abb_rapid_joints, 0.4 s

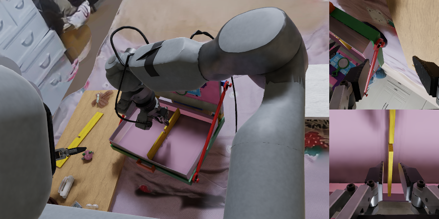R joints -137 -84 96 82 6 -6 -72, 505 58 184, 24 -8 -97, 34 94 1, 23. L joints 132 -19 -74 -105 89 -26 -32, 390 347 171, 61 -62 -49, 27 74 -61, 57. Camera 1 -193 860, 61 29 -74, 19 -96 -22
T_ROB_R: MoveAbsJ [-137.0,-84.4,96.4,82.3,6.0,-5.8,-72.1], vmax, fine, tool0;
T_ROB_R: g_MoveTo 23.1;
T_ROB_L: MoveAbsJ [132.0,-18.7,-74.5,-105.1,88.8,-26.4,-32.0], vmax, fine, tool0;
T_ROB_L: g_MoveTo 56.5;

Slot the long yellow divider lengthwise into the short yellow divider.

T_ROB_R: MoveAbsJ [-136.9,-84.4,96.4,82.4,6.1,-5.8,-72.2], vmax, fine, tool0;
T_ROB_R: g_MoveTo 23.5;
T_ROB_L: MoveAbsJ [132.4,-17.3,-75.8,-102.8,96.0,-24.3,-28.8], vmax, fine, tool0;
T_ROB_L: g_MoveTo 56.6;
